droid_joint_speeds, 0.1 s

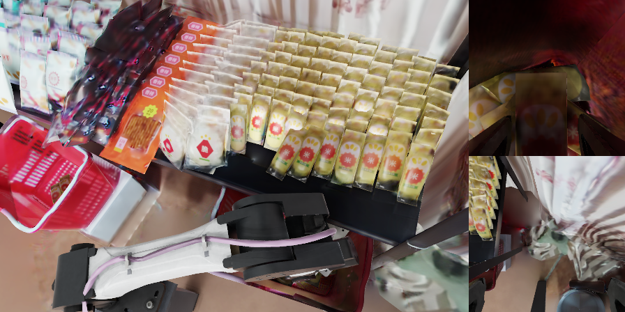R joints -12 74 90 -80 -6 -11, 270 -350 774, 45 1 -89, 1 -100 -1, 90. L joints -63 172 79 26 -17 -35, 235 -43 186, 43 -20 -88, -42 -91 0, 49. Camera 62 17 1022, 39 27 -88, 30 -94 -15

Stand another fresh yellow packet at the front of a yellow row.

[0.00, 0.00, 0.00, 0.00, 0.00, 0.00, 0.00, 0.01, 0.04, 0.06, -0.01, 0.01, 0.01, 0.44]
